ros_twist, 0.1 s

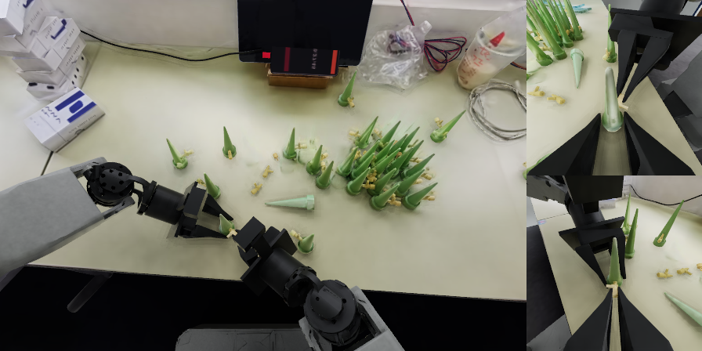R 373 12 32, 59 65 -48, 74 -67 0, 8. L 397 42 14, -22 -83 -51, -97 26 -1, 34. Camera 263 -30 530, 43 -1 -91, -1 -100 0

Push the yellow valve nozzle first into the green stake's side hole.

right_twist: {linear: {x: -0.002, y: 0.003, z: -0.001}, angular: {x: 0.00, y: 0.00, z: 0.00}}
right_gripper: {position: 0.000}
left_twist: {linear: {x: 0.000, y: 0.004, z: -0.002}, angular: {x: -0.01, y: 0.02, z: -0.02}}
left_gripper: {position: 0.028}
